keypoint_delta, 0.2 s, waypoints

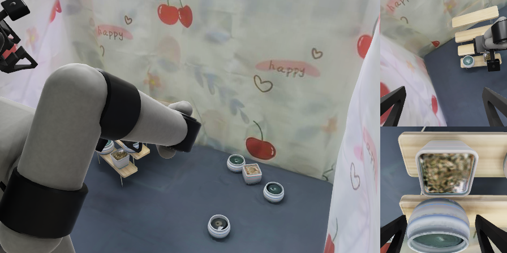R -191 684 858, 20 96 19, -67 -1 74, 77. L -400 326 762, 34 65 68, 61 39 -69, 89. Camera 818, 0 58 81, 100 0 0

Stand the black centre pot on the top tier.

R488454487502501496498500504 L499501500504501498498498503
